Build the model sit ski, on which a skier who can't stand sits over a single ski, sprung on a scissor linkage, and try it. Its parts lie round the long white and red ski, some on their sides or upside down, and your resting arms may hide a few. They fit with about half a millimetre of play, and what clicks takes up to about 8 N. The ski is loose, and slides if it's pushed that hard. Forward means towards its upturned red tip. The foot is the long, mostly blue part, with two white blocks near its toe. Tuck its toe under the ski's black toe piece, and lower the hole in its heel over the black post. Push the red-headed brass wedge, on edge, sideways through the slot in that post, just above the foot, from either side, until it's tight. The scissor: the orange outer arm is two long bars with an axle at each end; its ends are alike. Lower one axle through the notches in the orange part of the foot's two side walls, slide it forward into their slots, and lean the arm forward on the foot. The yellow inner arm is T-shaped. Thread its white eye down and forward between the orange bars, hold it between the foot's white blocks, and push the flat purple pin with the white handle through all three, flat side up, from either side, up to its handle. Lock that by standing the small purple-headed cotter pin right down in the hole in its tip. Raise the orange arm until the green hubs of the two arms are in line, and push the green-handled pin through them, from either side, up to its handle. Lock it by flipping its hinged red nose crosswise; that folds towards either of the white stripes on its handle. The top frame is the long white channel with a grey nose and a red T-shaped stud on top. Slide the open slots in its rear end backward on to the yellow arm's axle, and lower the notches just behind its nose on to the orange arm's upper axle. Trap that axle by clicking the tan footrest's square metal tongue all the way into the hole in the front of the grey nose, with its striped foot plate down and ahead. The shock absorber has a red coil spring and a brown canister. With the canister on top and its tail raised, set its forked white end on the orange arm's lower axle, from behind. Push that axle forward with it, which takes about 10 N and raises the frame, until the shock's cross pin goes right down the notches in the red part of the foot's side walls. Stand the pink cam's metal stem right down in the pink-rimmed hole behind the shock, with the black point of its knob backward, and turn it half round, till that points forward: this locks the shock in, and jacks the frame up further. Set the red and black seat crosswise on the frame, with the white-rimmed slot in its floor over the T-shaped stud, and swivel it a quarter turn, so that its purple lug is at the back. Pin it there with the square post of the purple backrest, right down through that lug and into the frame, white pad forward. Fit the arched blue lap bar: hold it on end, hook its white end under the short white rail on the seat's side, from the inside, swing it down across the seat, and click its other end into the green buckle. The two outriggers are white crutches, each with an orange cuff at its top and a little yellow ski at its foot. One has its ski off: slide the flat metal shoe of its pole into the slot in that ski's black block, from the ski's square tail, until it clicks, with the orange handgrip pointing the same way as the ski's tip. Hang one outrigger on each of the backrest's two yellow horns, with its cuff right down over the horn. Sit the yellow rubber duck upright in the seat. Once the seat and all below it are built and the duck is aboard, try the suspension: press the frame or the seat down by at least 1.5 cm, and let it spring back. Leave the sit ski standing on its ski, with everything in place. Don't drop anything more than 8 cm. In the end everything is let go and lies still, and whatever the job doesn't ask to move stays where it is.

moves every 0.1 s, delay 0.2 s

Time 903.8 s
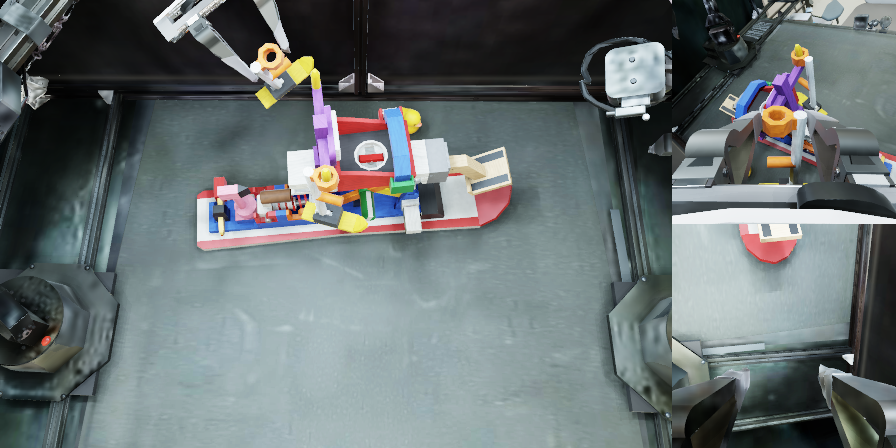C569 R585644335492598520495519402048 L478634351558554439420526446039

L516487505498498500490
L512490502499498499490
L511492499498498499490
L512492497498498500490
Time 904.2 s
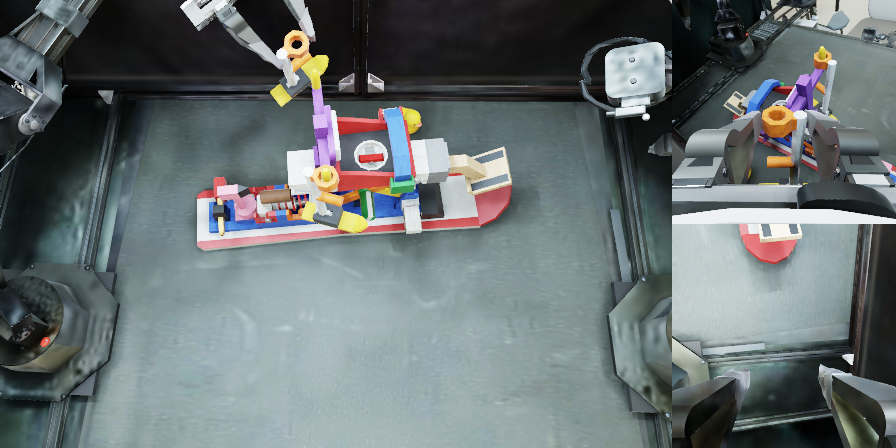C569 R585644335492598520495519402048 L485634354558552438421519442039

L509493495
L505492494502499498490
L502494493502499498490
L499493492502499498490
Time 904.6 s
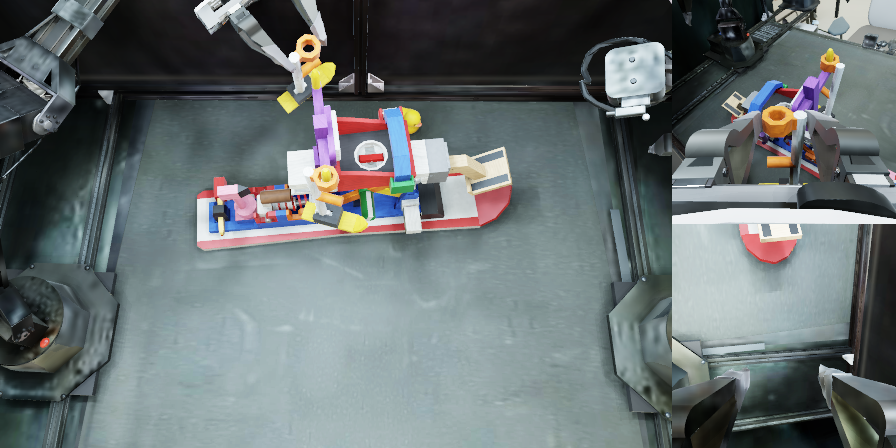C569 R585644335492598520495519402048 L488636354558551436421515440039

L498489491503499498490
L498486491504499497490
L498485491504500497490
L499485493503500497490
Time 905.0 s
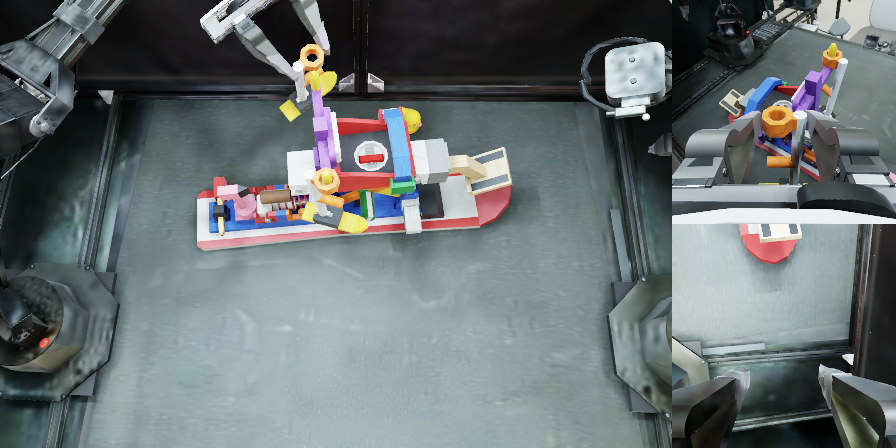C569 R585644335492598520495519402048 L488639353558551436422514439039

L499484493503500497490
L499484494503500498490
L499483493503500498490
L499482494504500497490
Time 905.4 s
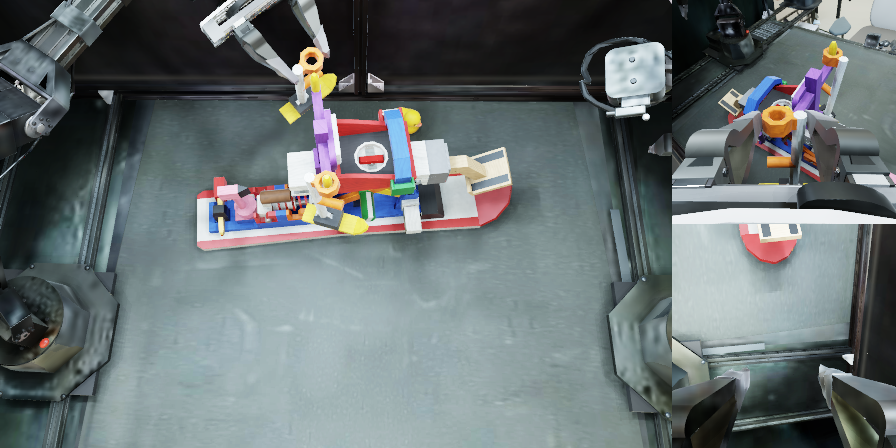C569 R585644335492598520495519402048 L488640353558551436422514439039

L499482494504500497490
L499482494504500497490
L499483493503500497490
L499483493503500497490
L499483494503500497490
L499482494504500497490
L499483494503500497490
L499483494503500497490
